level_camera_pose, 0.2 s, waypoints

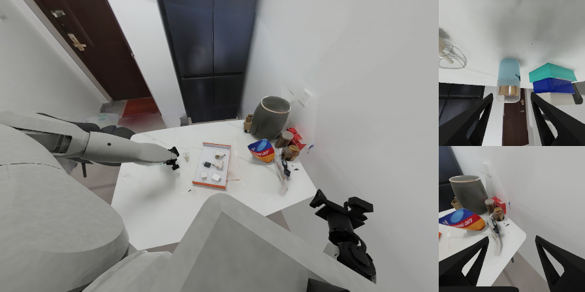R 445 498 110, 49 34 80, 86 -2 -51, 89. L -340 736 450, -38 73 56, -83 0 -56, 68. Base. Head 31 55. Camera 811, 1 81 58, 100 -2 0
R611624278549534580586498449089 L415684363462573556417500444068 B500500500 E500500

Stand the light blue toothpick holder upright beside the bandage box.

L416675362463576554417500444069
